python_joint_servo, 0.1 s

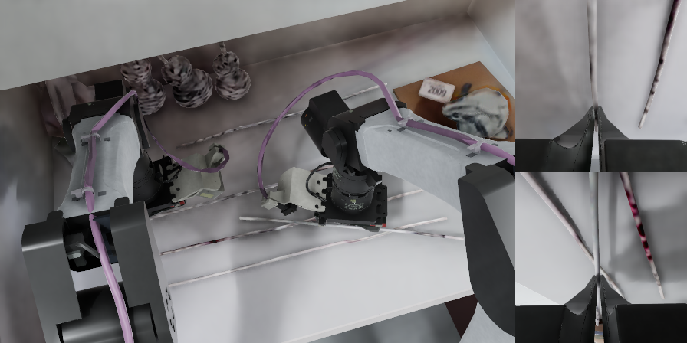R joints 4 103 64 -54 4 -58, 276 -200 33, -5 -7 -100, 88 -47 -1, 3. L joints -8 127 100 -63 8 90, 420 128 29, -2 -14 -99, -99 14 0, 3. Camera 39 80 750, 47 -18 -86, -36 -93 0
right.servo_j([0.070, 1.789, 1.114, -0.951, 0.070, -1.013])
right.gripper.move(0.003)
left.servo_j([-0.134, 2.214, 1.742, -1.106, 0.145, 1.574])
left.gripper.move(0.003)

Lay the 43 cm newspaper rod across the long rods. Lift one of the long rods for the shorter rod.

right.servo_j([0.058, 1.872, 1.223, -0.972, 0.067, -1.025])
right.gripper.move(0.000)
left.gripper.move(0.000)
